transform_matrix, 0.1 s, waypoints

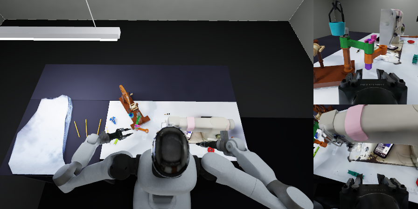R 213 -248 206, 30 50 -81, 18 -86 -47, 37. L 341 258 102, 40 -87 -30, -91 -41 -1, 37. Camera -170 42 1427, 50 1 -87, 1 -100 0
right matrix: 0.938 0.181 0.295 0.213 0.008 -0.864 0.503 -0.248 0.346 -0.469 -0.813 0.206; gripper: 0.037
left matrix: 0.121 -0.911 0.395 0.341 -0.280 -0.413 -0.867 0.258 0.952 -0.006 -0.305 0.102; gripper: 0.037

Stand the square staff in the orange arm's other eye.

right matrix: 0.971 0.037 0.238 0.195 -0.048 -0.940 0.339 -0.341 0.236 -0.341 -0.910 0.181; gripper: 0.038
left matrix: 0.125 -0.909 0.398 0.342 -0.280 -0.417 -0.865 0.258 0.952 -0.003 -0.306 0.102
